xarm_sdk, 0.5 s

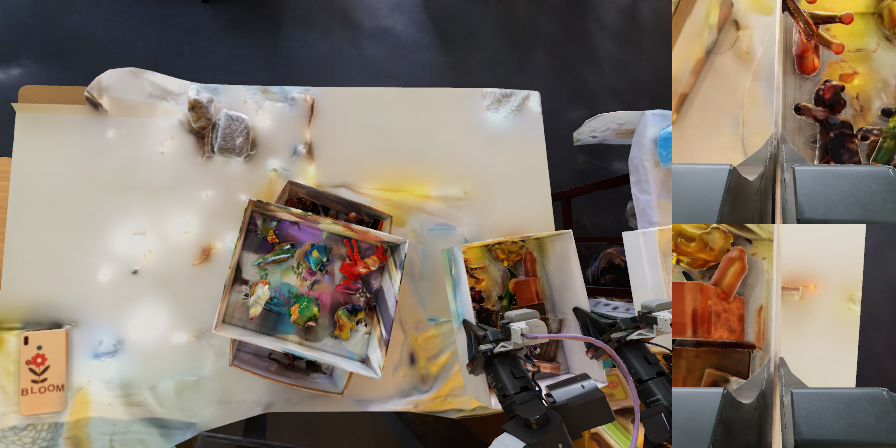R 425 -296 204, 77 29 -57, 35 -94 0, 3. L 362 -84 194, 75 27 -60, 34 -94 0, 2. Camera 385 284 863, 15 -14 -98, 20 -97 17
right.set_servo_cartesian([425.4, -296.3, 204.3, -179.7, -55.6, 20.3])
right.set_gripper_position(34)
left.set_servo_cartesian([361.6, -83.7, 193.6, -179.9, -52.8, 19.8])
left.set_gripper_position(22)

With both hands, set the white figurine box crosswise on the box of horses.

right.set_servo_cartesian([421.7, -275.0, 278.0, -183.3, -60.8, 23.7])
right.set_gripper_position(0)
left.set_servo_cartesian([364.4, -57.6, 267.2, -184.7, -56.8, 23.1])
left.set_gripper_position(0)
